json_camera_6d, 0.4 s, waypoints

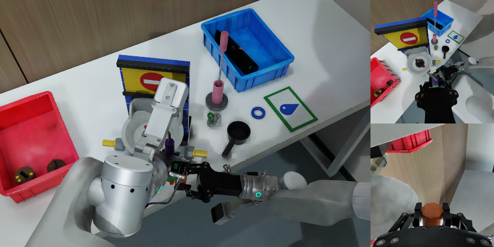R -7 120 809, -96 -14 -24, 6 75 -65, 29. L -29 61 706, 18 -10 98, 96 24 -15, 16. Camera 830, 0 -56 -83
{"right": {"position": [-0.007, 0.120, 0.809], "rotation": [-0.273, 0.642, 0.717, 0.060, 0.755, -0.653], "gripper": 0.029}, "left": {"position": [-0.029, 0.061, 0.706], "rotation": [0.218, -0.966, -0.138, 0.960, 0.238, -0.150], "gripper": 0.016}}

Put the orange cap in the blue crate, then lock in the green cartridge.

{"right": {"position": [0.071, 0.036, 0.813], "rotation": [-0.413, 0.857, 0.309, 0.058, 0.364, -0.930], "gripper": 0.015}, "left": {"position": [-0.061, -0.003, 0.727], "rotation": [0.023, -0.973, -0.228, 0.995, 0.044, -0.086], "gripper": 0.000}}
